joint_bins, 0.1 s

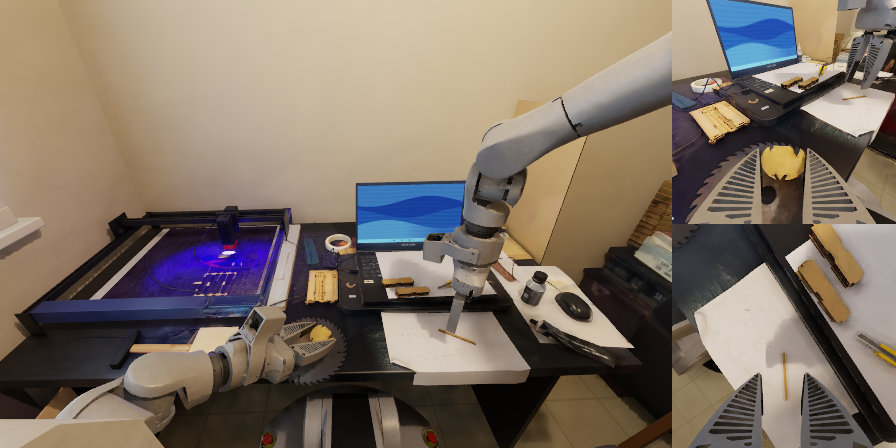R joints 41 -36 -148 -104 94 -51 15, 206 -245 62, 0 -1 -100, 84 -54 0, 53. L joints 116 28 -1 -135 -10 34 -32, 179 69 41, 62 -63 -47, -71 -70 0, 56. Base. Camera -237 25 571, 87 1 -49, 0 -100 -2

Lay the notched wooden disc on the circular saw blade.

127 124 128 127 124 129 129 115 129 128 126 132 128 123 126 103 128 128 128
